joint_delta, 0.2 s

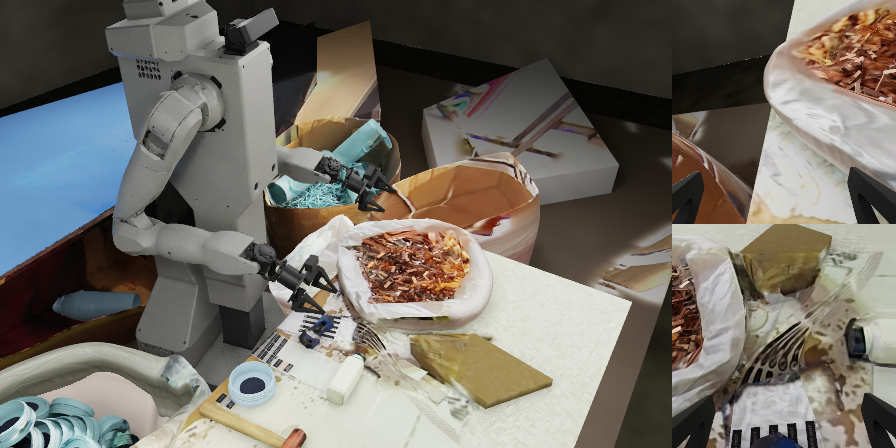R joints 31 -4 -7 126 -7 -30 3, 439 -278 111, 91 -1 -42, -2 -100 -3, 89. L joints -30 14 -1 -125 -6 26 -2, 453 252 120, 93 1 -36, -10 -95 -30, 89. Camera 886 -1454 1222, -28 78 -56, 94 34 0

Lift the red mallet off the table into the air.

R492482464494477468524500
